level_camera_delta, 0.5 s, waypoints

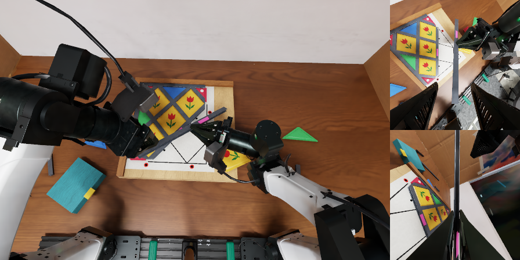R 9 522 254, -95 1 30, 12 -92 39, 9. L -102 429 192, 49 85 20, 70 -25 -67, 57. Camera 751, 1 90 43, 100 -2 0

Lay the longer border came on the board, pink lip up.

R499519494496498497491 L500500500500500500499
